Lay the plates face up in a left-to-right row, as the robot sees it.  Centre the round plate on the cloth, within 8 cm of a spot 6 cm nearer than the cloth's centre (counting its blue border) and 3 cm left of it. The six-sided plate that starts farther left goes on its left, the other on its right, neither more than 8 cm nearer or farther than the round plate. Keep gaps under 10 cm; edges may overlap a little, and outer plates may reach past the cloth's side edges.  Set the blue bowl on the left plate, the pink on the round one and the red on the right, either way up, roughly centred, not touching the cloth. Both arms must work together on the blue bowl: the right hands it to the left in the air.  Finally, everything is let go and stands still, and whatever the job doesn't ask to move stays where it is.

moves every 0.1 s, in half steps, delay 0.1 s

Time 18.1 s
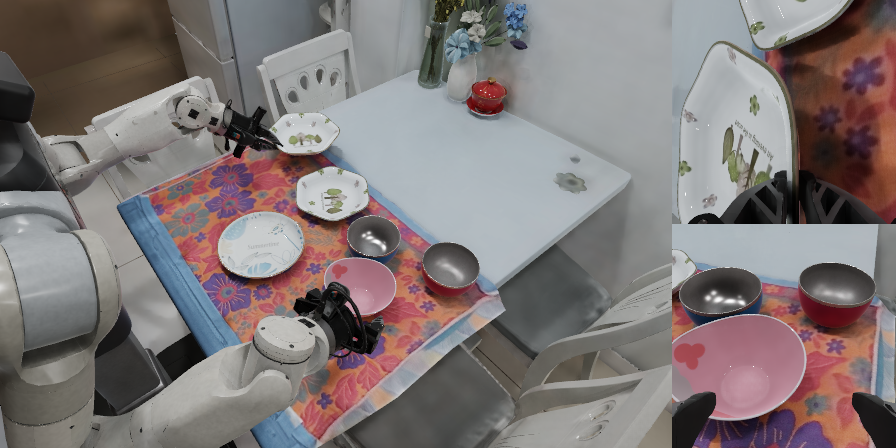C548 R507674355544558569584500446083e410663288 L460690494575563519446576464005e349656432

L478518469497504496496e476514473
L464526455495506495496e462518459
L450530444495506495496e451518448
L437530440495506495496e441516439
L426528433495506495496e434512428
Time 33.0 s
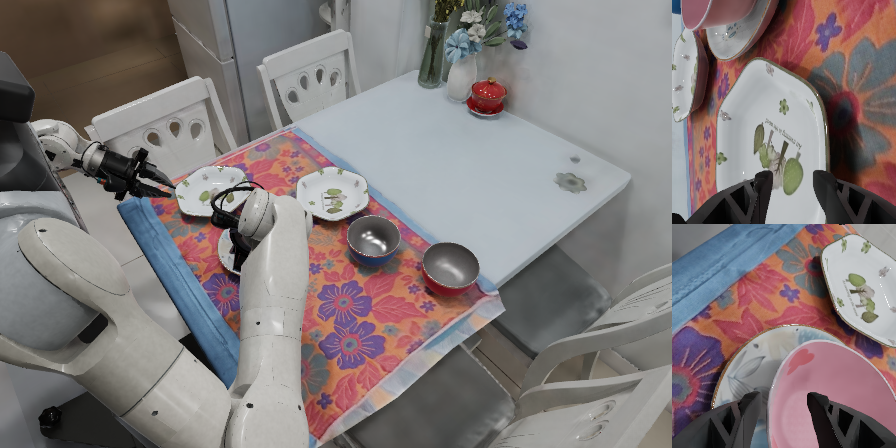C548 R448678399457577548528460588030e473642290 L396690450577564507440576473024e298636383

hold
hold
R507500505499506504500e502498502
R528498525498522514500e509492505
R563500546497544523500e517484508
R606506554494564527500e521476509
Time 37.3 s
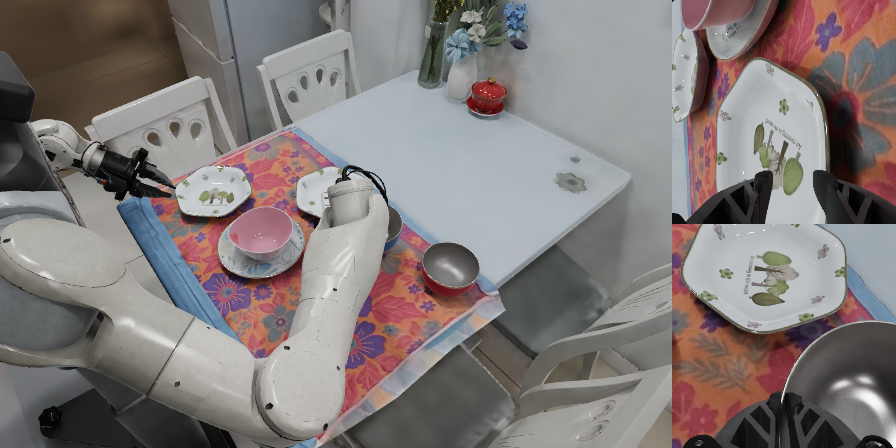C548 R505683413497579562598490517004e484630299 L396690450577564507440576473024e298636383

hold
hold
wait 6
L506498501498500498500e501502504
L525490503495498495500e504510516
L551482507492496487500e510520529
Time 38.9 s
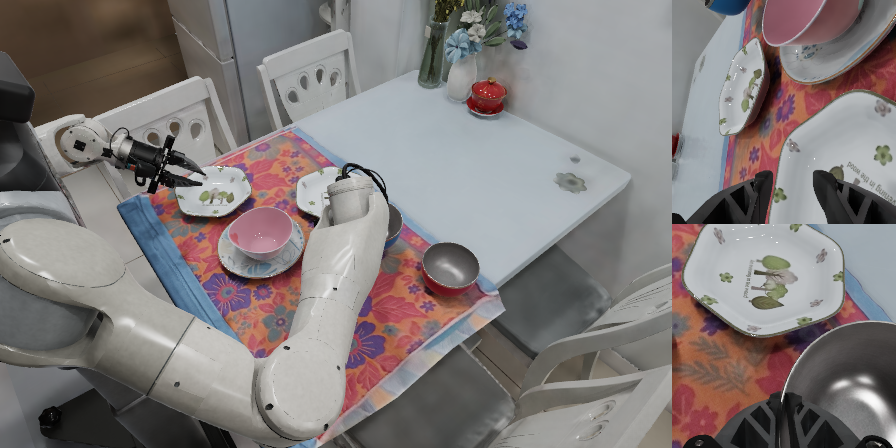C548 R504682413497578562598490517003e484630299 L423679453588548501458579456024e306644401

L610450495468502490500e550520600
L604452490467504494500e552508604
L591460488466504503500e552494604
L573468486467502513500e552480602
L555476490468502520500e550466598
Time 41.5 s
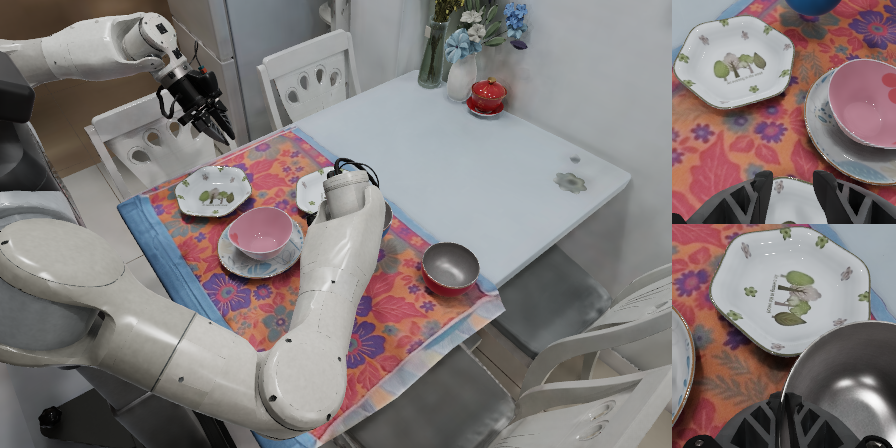C548 R490680422483576563594493535003e484630307 L436660460556578472466491406024e326613454

R274456589509414505498e506494618
R268458560504406497498e499484627
R289468523501406490498e493474624
R332482495496416484498e489468609
R382494482494434483498e487468584
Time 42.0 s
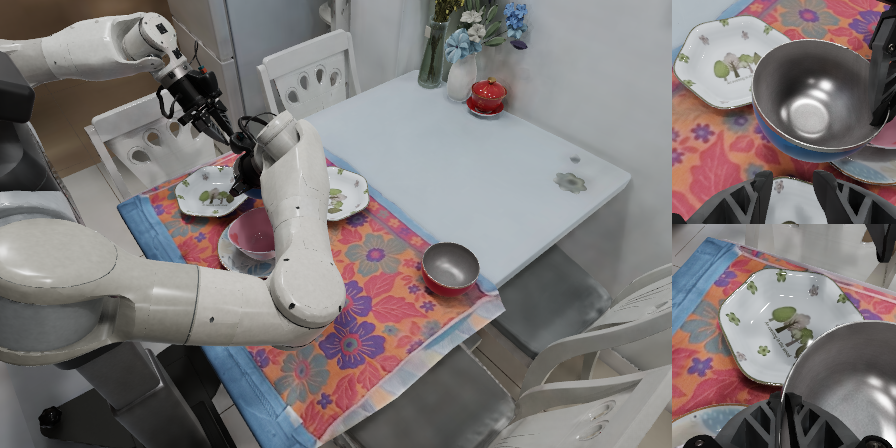C548 R436671433443576532540491591003e484628332 L436660460556578472466491406024e326613454

R435500485496460488498e491478552
R479502495499486494498e496490519
hold
hold
hold
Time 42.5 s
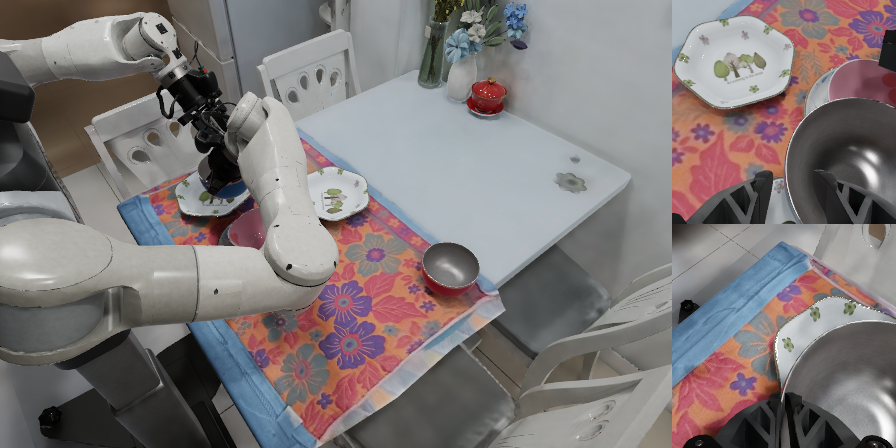C548 R428671431443579522523491597003e483624342 L436660460556578472466491406024e326613454

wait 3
R496490501
R494480501
R490472501
R486470504
R485470506
R486472504e504478512
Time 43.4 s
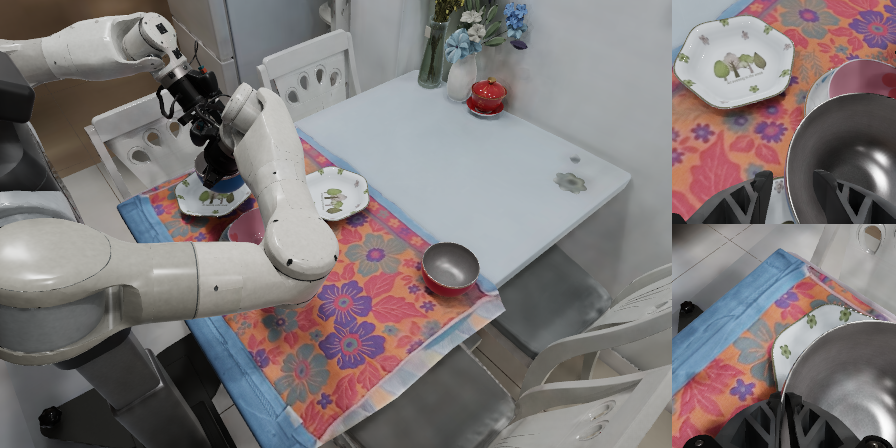C548 R426666432443580522524491597003e483622343 L436660460556578472466491406024e326613454

R487474506e504476512
R487478506
R485480506
R487482506
R490488503
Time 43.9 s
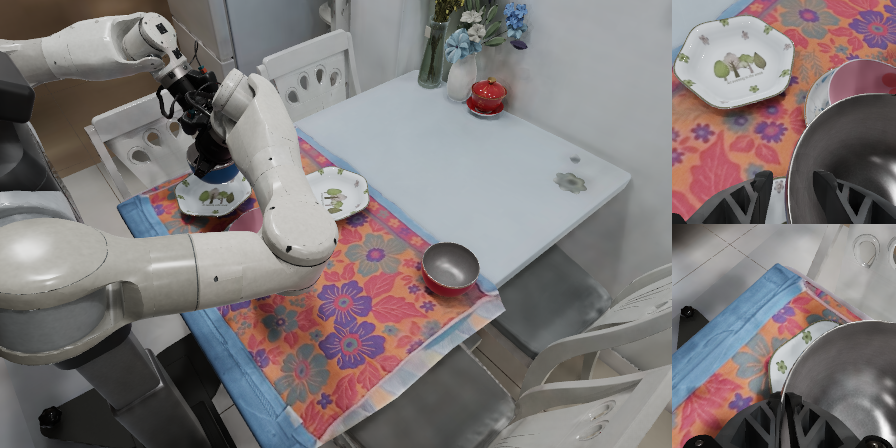C548 R423660434443580522524491597003e483618346 L436660460556578472466491406024e326613454

R496494501
hold
hold
hold
L500500500500500500475
L500500500500500500476
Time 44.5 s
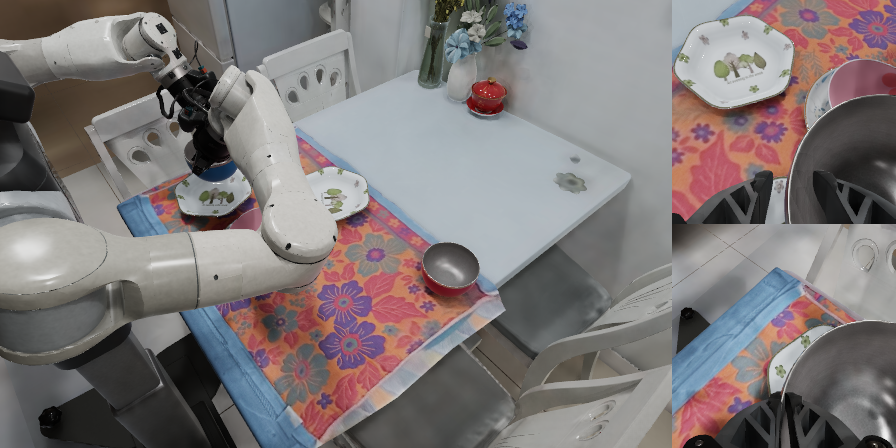C548 R423660434443579522524491597003e483618346 L436660460556578472466491406012e326613454

L500500500500500500488
hold
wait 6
R500500500500500500528
R500500500500500500528
R502500500500500500520
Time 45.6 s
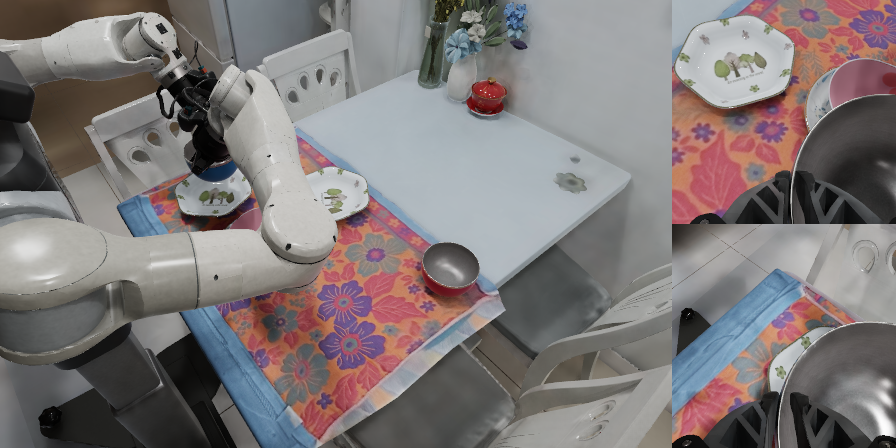C548 R423660434443579522523491597027e483618346 L436660460556578472466491406004e326613454

hold
R504490497
R505482495
R507474495e510474499
R510474497e510470499
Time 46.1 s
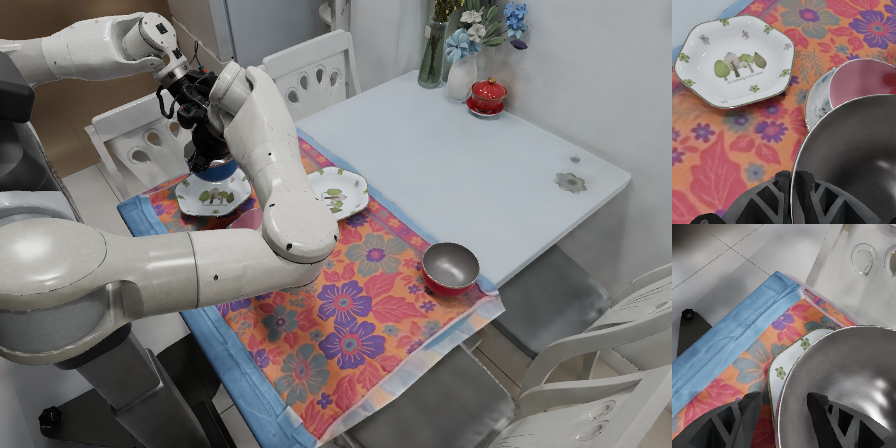C548 R423657433442579522523490597030e484617346 L436660460556578472466491406004e326613454

R512474496
R507478495
R506476497
R504474499
R504472499
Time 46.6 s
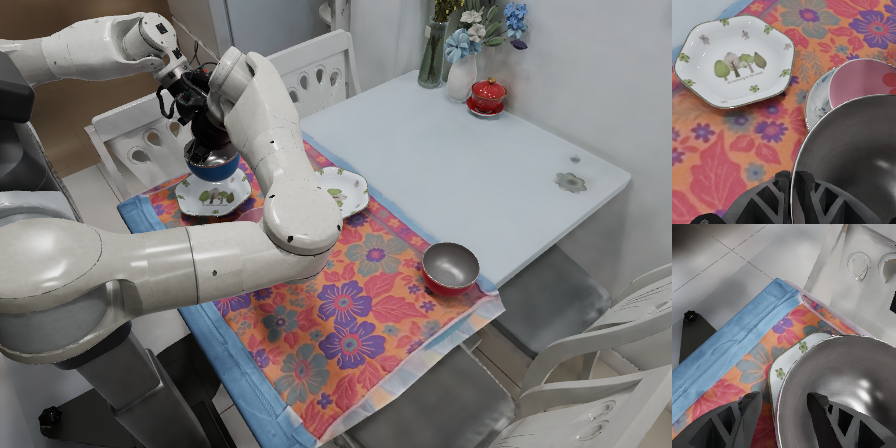C548 R425650433443579522523490597030e485611346 L436660460556578472466491406004e326613454

R502474500e504470501
R502474500e504468501
R506478501
R504478499
R502478500
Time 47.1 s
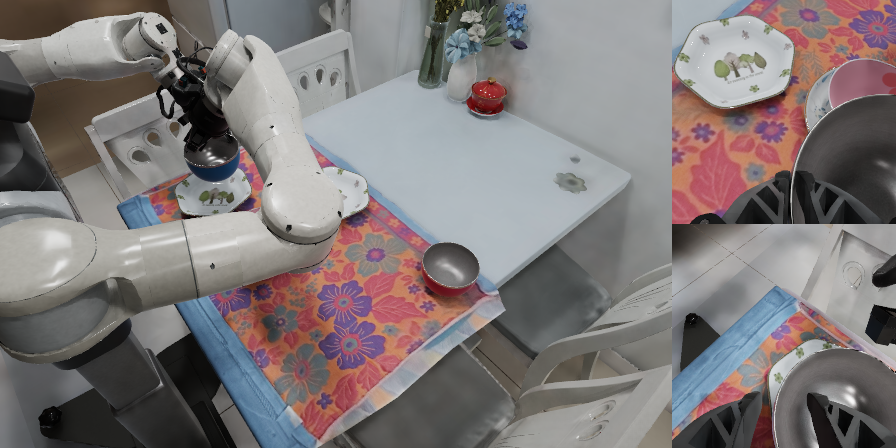C548 R425643432443579522523490597030e486606346 L436660460556578472466491406004e326613454

R500486502
R500496502e500488502
hold
R502502500
R504504499
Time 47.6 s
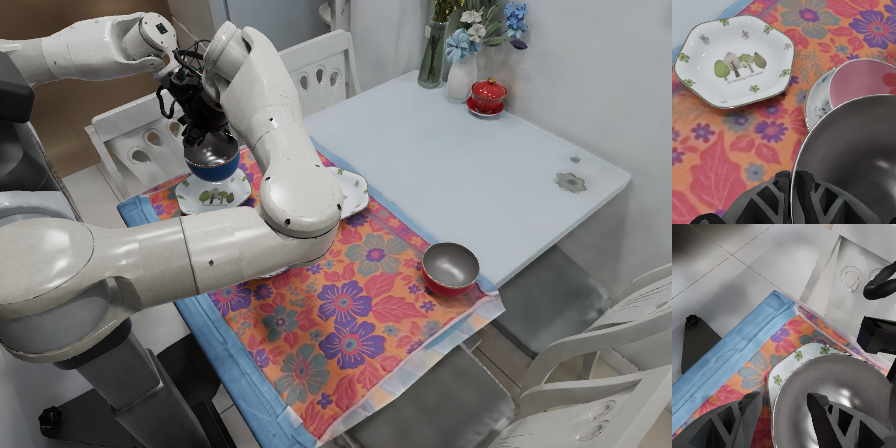C548 R424641432443579522523490597030e486604346 L436660460556578472466491406004e326613454

R504504499
R502504500
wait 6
L497514508e498502498
L484550528498496498497e489504493
L465592551498490500497e480504489
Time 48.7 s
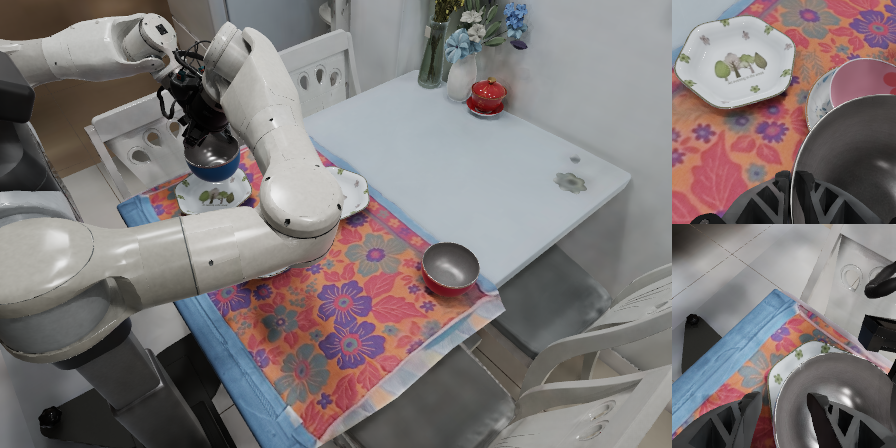C548 R425641432443579522523490597030e486604346 L435664462557577472466491406004e325613453

L446612566498486502497e478502487
L443602558498486502497e480502489
L453572541500490502497e485500492
L478530519e494500497
L495504507
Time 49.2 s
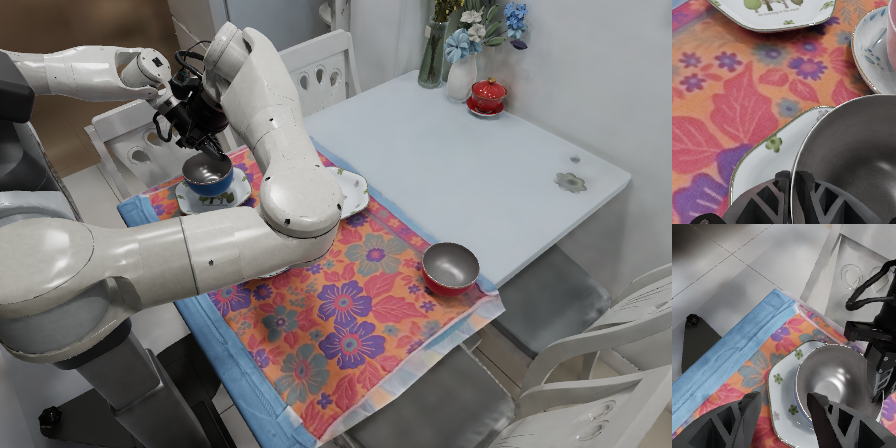C548 R425641432443579522523490597030e486604346 L425684473558578476474490404004e321613451

L501498504
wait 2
L500508502
L500518502
L500528500
L498532500
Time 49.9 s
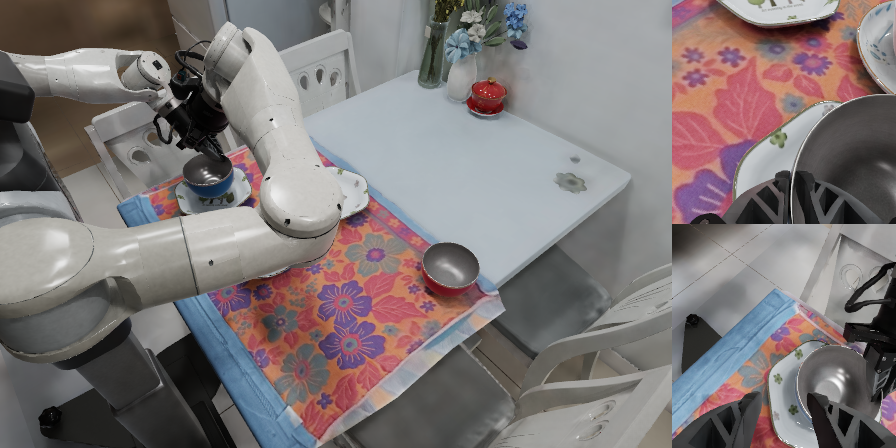C548 R425641432443579522523490597030e486604346 L425687473559578477474491404004e321615451

L498532500
L498524500
L498522500
L498524500
L498522498
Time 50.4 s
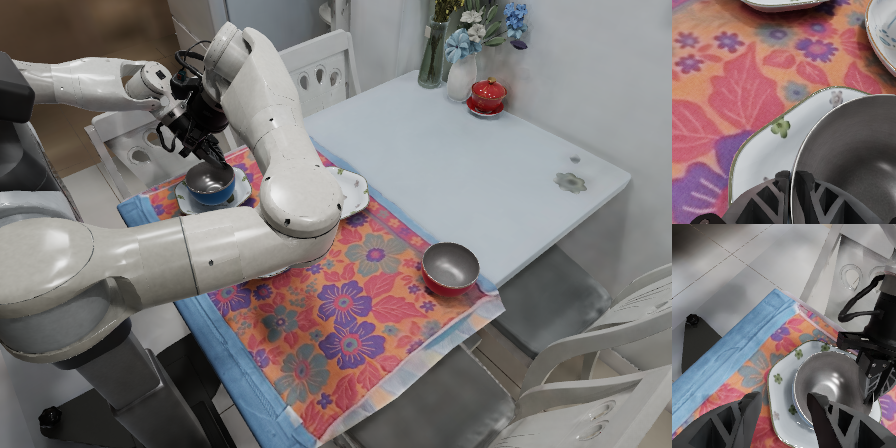C548 R425641432443579522523490597030e486604346 L425693473559578477474491404004e322617450

L500516500
L500510502498500500527
L498506500498500500527
L498504500500500500519
hold
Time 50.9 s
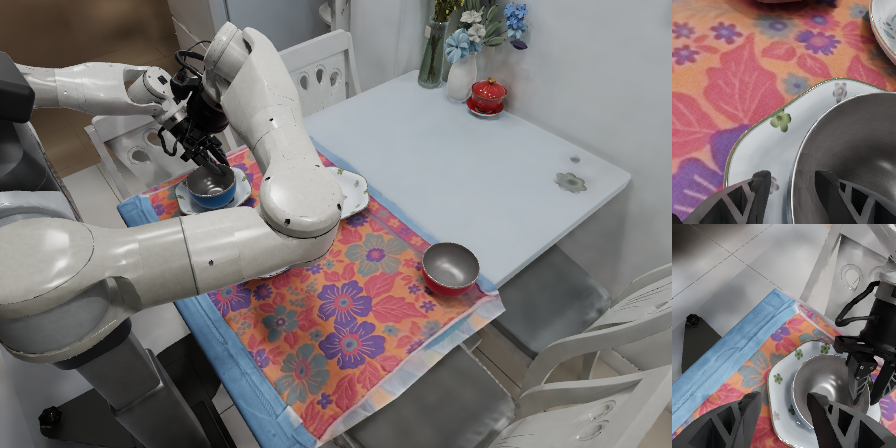C548 R425641432443579522523490597030e486604346 L425695473559577476474490404029e323619450

L494492501
L492482503
L493474505
L494472503
L494470503
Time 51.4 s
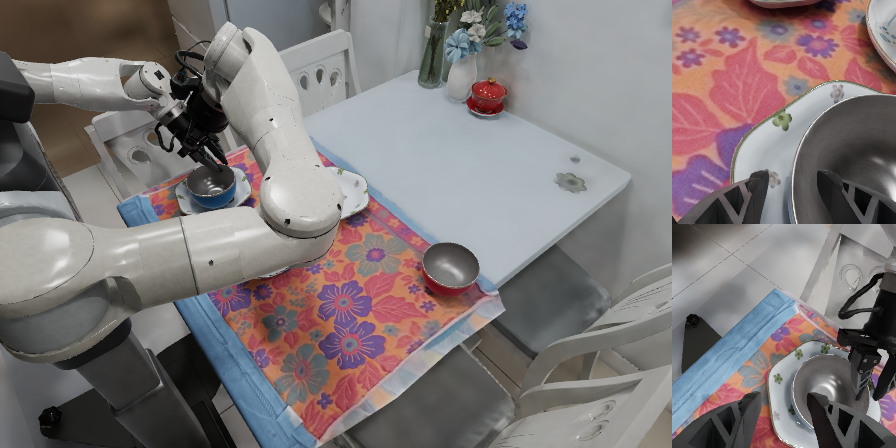C548 R425641432443579522523490597030e486604346 L423690474559577476474490404029e321616450

L494472501
L496472501
L500472498
L502470498
L500472500
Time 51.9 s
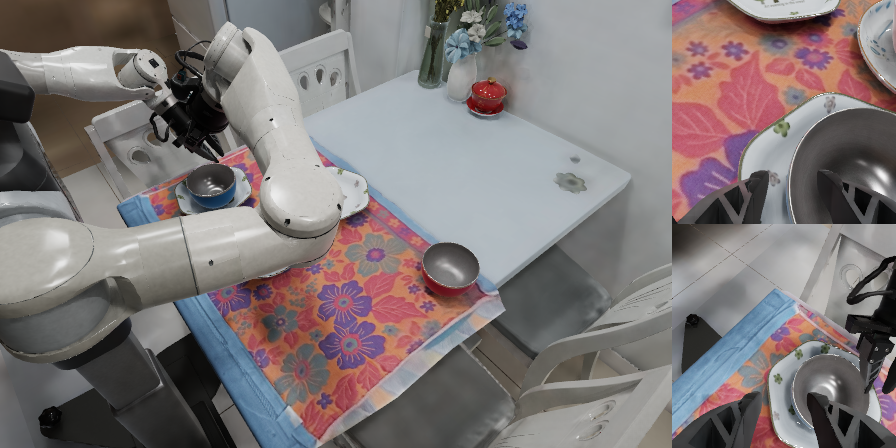C548 R425641432443579522523490597030e486604346 L422683475559577476474490404029e320612450

L500472500500500500540
L502472498500500500540
L502472498500500500537
L502472498500500500518
L500484500500500500507
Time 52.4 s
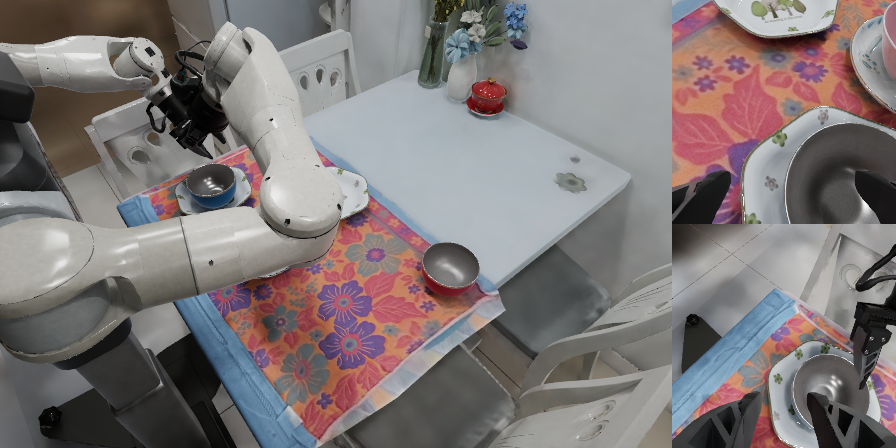C548 R425641432443579522523490597030e486604346 L422677475559577476475490404078e319609450

L500494498
hold
hold
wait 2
R505500505e500500500
R519504520508502497500e500506498
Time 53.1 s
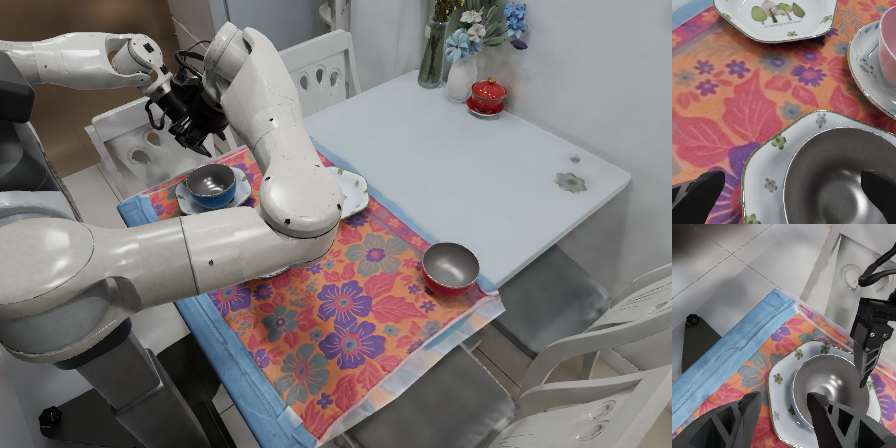C548 R425641433443579522524491597030e486604346 L422676475559577476475490404078e319608450

R535508538519504493500e501514494
R554512553527506490500e502524488
R575514564533508487500e502530486
R590514570538510485500e504534481
R607516572542510482500e503540477
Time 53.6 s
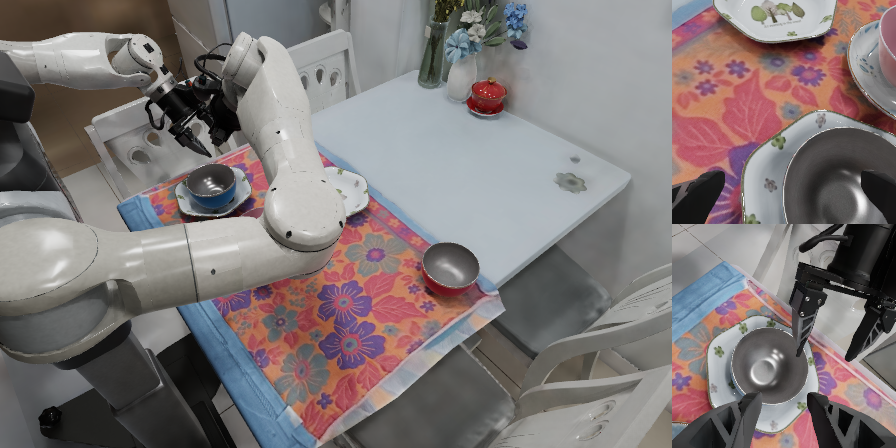C548 R441644447454576545526463589030e486610343 L422676475559577476475490404078e318608450

R618518567541510478500e501544476
R627520557541510474500e498546474
R631522545540508470500e498548470
R631530529536504469500e495548466
R627538511530502470500e493548465
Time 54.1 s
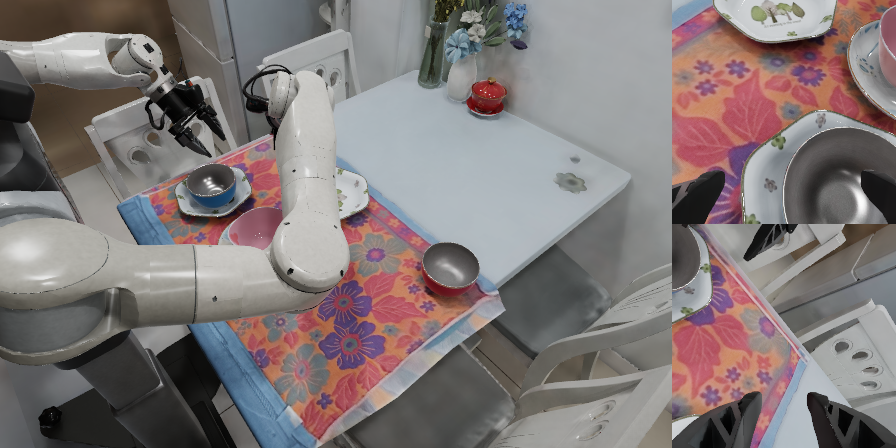C548 R473649461476563574515427567030e486621336 L422676474559577476475490404078e318608450

R618548494526500468500e493546463
R606556477520496469500e490544459
R590568462512492470500e489542461
R576576451508488473500e489540461
R561584441503486475500e487536461
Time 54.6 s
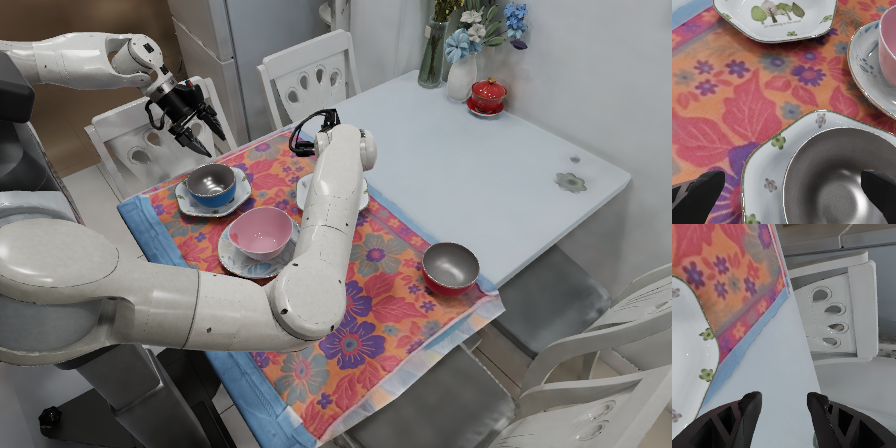C548 R498664456487554583488416553030e484631327 L422676474559577476475490404078e318608450

R550588435497486478500e487532463
R535584433494486483500e487528467
R525580432490486489500e488522469
R518572437491488491500e490518473
R513560446491490493500e491514479
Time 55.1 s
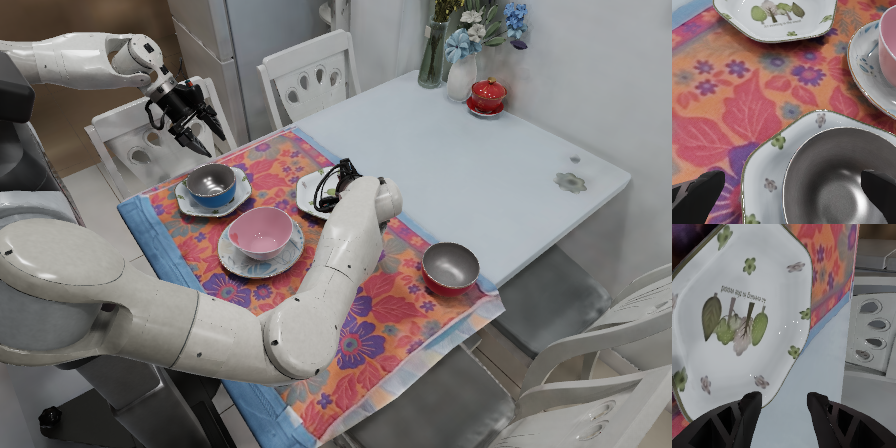C548 R506684440485560578468422554030e481638319 L422676474559577476475490404078e318608450

R506544457492492497500e494510485
R505524475e497506490
R505508489e497502494
R501502496
hold
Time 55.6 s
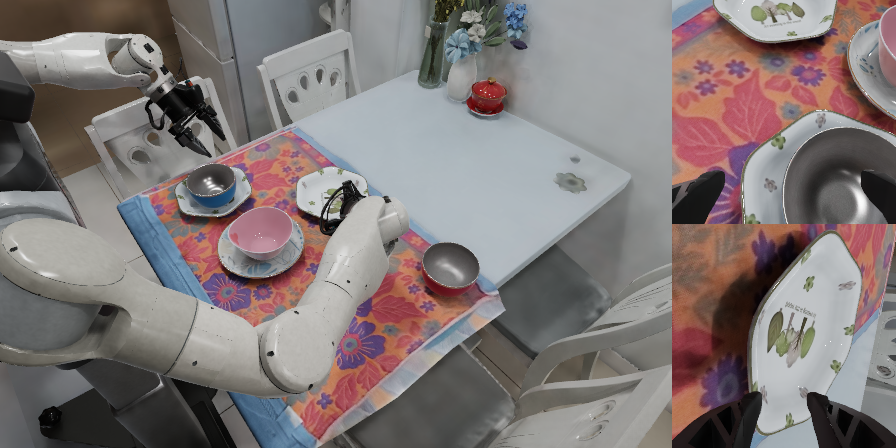C548 R507690434483563575465425556030e480639316 L422676474559577476475490404078e318608450

hold
hold
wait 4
R500510502500500500495
R501522504500500500495
R499530504
